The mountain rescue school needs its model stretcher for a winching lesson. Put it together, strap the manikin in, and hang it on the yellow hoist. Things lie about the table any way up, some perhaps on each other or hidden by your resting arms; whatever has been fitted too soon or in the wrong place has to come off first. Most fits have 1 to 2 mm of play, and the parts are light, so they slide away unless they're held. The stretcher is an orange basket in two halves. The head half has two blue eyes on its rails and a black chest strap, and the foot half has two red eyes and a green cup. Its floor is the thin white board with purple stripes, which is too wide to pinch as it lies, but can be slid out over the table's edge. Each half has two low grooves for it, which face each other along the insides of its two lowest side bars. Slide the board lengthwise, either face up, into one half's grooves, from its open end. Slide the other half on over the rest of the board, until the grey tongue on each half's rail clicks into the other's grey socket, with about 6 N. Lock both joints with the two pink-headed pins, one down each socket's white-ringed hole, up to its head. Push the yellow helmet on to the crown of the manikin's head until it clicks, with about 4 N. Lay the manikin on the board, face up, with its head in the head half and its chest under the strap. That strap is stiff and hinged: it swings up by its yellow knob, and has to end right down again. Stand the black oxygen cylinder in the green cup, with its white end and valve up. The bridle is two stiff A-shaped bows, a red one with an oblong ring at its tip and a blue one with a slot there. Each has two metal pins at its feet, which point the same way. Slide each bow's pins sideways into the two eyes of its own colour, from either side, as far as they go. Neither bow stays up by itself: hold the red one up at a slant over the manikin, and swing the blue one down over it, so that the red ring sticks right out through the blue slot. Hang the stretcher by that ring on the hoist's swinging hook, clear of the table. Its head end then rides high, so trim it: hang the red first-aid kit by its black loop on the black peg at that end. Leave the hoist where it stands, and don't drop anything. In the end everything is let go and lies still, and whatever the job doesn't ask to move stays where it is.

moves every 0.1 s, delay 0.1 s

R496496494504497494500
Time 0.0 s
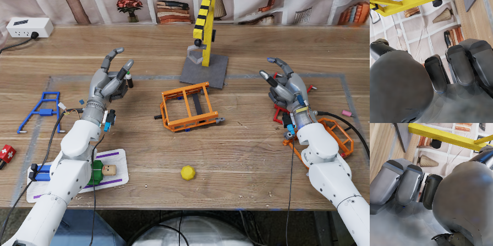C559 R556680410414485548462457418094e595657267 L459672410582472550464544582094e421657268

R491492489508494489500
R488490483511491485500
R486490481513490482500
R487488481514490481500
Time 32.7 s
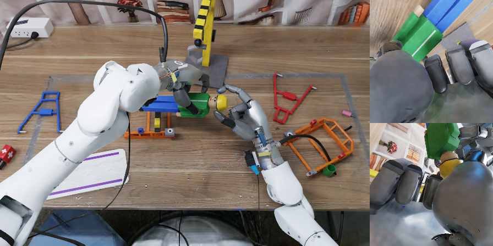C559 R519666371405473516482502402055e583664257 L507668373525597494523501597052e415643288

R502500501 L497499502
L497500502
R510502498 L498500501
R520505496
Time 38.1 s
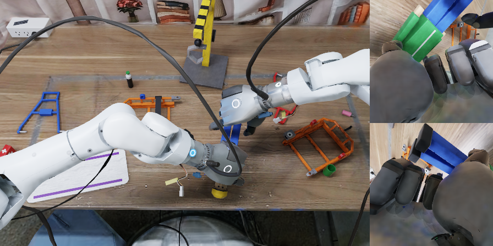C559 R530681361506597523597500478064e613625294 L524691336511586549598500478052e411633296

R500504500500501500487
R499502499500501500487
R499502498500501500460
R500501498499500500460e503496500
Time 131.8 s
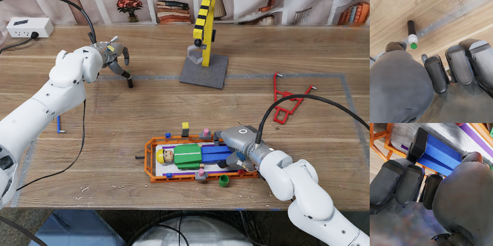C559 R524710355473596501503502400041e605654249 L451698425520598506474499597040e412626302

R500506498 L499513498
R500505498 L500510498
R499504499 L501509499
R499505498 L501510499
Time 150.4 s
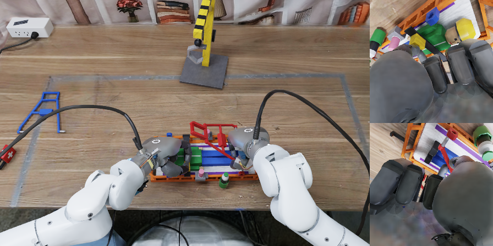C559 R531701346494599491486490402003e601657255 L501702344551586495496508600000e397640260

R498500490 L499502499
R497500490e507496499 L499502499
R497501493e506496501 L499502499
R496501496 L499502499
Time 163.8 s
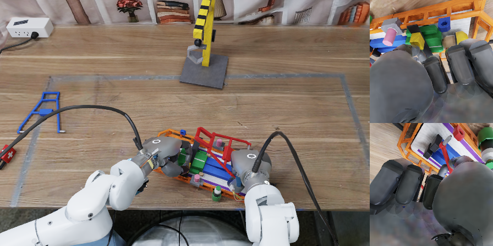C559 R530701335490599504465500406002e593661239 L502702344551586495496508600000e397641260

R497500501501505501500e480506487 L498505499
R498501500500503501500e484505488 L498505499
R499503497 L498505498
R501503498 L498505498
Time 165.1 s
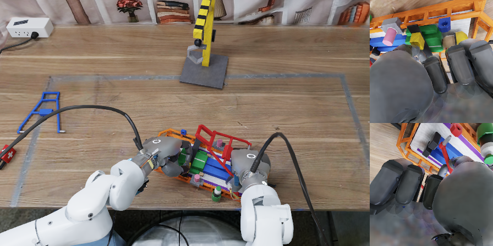C559 R529701336489599505460500408002e588663236 L502702344551586495496508600000e397641260

R502501501500503500500e489502491 L498505498
R501500502e490502491 L498505498
R502500502 L498505498
R502499500 L498505498
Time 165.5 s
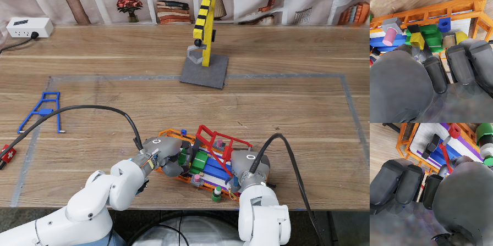C559 R529702335488599504458499409002e585663234 L502702344551586495496508600000e397641260

R501499499 L498505498
R500498498 L498505498
R499498498 L498505498
R499499499e494500490 L498505498
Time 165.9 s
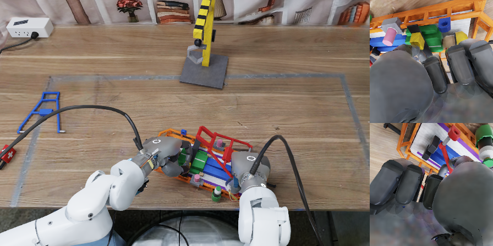C559 R529702334489599505458500409002e585663233 L502702344551586495496508600000e397641260

Re494500491 L498505498
L498505498
R502498501 L498505498
R501498502 L498505498
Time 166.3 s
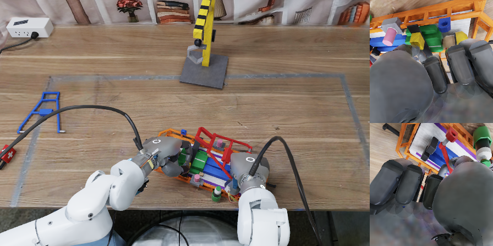C559 R529702334489599504458499409002e583663231 L502702344551586495496508600000e397641260

R501498502 L498505498
R501498502 L498505498
R501499501 L498505498
L498505498
L498505498
R500499499 L498505498
R499499497 L498505498
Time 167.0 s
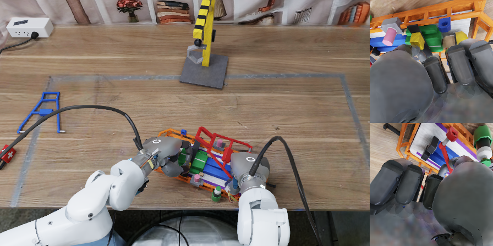C559 R529702334489599505458500409002e583663230 L502702344551586495496508600000e397641260

R498500495 L498505498
R497500494 L498505498
R497500494e493499487 L497505499
R500500500 L497505499
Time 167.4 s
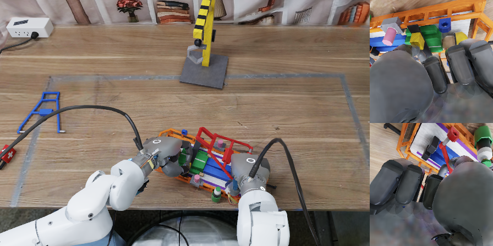C559 R529701333489599506458501409002e583663229 L502702344551586495496508600000e397641260

R500500500 L497505499
L497505499
L497505499
L497505499
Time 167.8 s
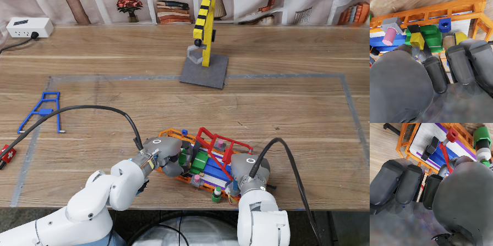C559 R529702333489599505458500409002e581663228 L502702344551586495496508600000e397641260

L497505499
R499500500502501499500 L497505499
R499501501502502499500 L497505499
R498502500 L497505499
L497505499
R499500499 L497505499
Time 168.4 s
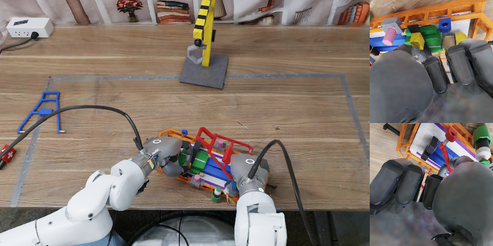C559 R529702333490599507456501410002e580663227 L502702344551586495496508600000e397641260

R498500497 L497505499
R498500495e493498488 L497505499
R498500495e491498487 L497505499
R498500495 L497505499
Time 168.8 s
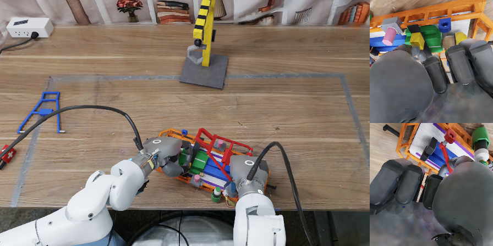C559 R528702332490599507456502410002e579663225 L502702344551586495496508600000e397641260

R498500496 L497505499
R498499496 L497505499
R498499495 L497505499
R498500497 L497505499
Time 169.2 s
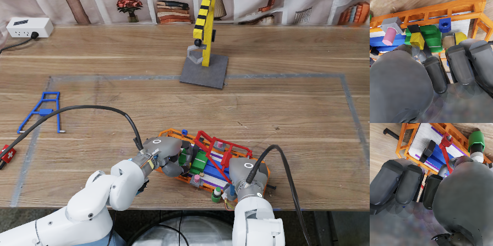C559 R528702330490599507456502410002e577663223 L502702344551586495496508600000e397641260

Re495499494 L497505499
Re496499495 L497505499
L497505499
L497505499
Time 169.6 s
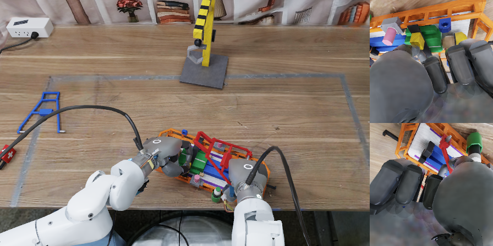C559 R527702330490599507456502410002e576662221 L502702344551586495496508600000e397641260

L497505499
L497505499
L497505499
R500500499500498500500 L497505497499498501500
R501500499500497500500 L496505495499497501500
R501499498500496500500 L497505491499495501500
R502500497500496500500 L497504489499495501500
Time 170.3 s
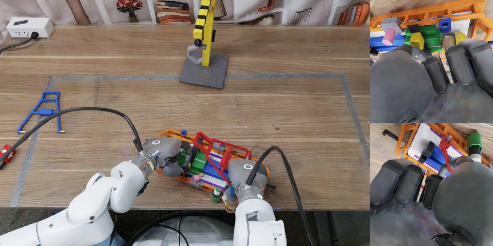C559 R527702330489599507459502409002e578662221 L501702344551586497494507600000e397641260

R503500498500496499500 L498504490498496500500
R503500498500496499500 L499504490498496500500
R503500498500495500500e512495497 L499504489498495500500
R504500498500495500500 L499504489498495500500
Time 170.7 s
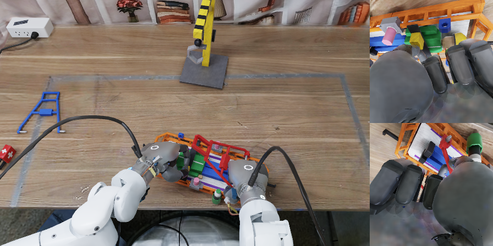C559 R527702329489599506464502407002e583661221 L501702342551586500487507599000e398643257

R505500498500495499500 L500504489498495500500
R504499498500495499500 L501504488499495500500
R504499498500496500500 L501504489499496500500
R504500498500496500500 L501505489498496500500
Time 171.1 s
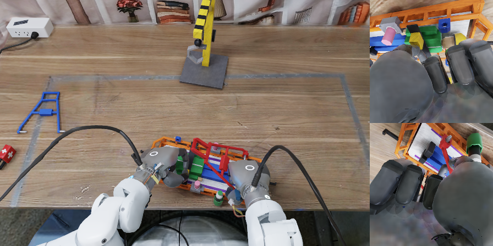C559 R528702328489599505471502404002e588659221 L500702339550586504480507598000e400645255

R504500499500495499500 L501504488498495500500
R504500499500495499500 L501504488498495500500
R504499499501495500500 L501504488498495500500
R504499498501495500500 L502504488498495499500
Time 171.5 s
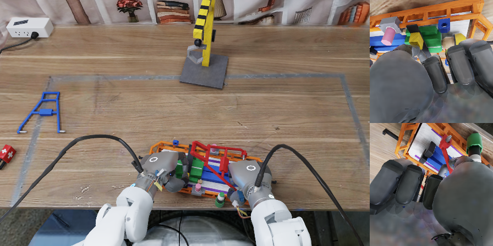C559 R529702328488599504477502403002e593657222 L500702337550586508474507596000e402648253

R504499499500496499500 L503504489498497499500
R504500499500496499500 L502504490498497500500
R503499499500496500500 L502504489498496500500e512511485
R503499499 L502504491498497500500e510509486
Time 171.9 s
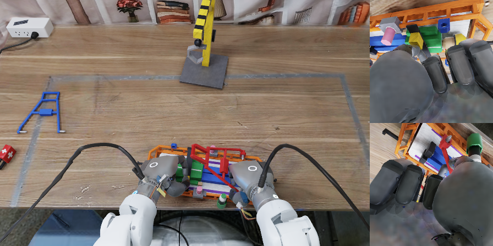C559 R529702327488599504483502401002e598655222 L500702334549586511468507595000e405650251

R502499500 L502505493
L501504496
L501504496
L501504496
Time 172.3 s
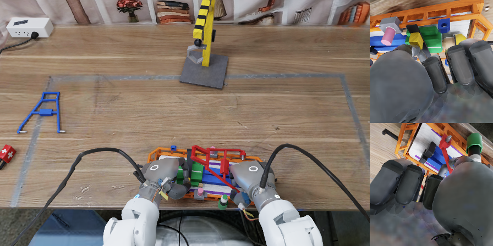C559 R530702327488599504484502401002e599654222 L501702333549586511466507594000e407652248

L501504496
L501504497
L501504497
L496495496
L491485495
L478479503498498501500
L469476514499496502500e486488501
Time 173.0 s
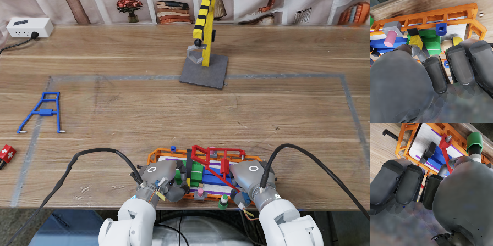C559 R530702327488599504484502401002e599654222 L498700331549587508466510594000e405651248

L454485526498493506500e488488506
L444495532496491508500
L439499538496489509500
L438498541497489509500
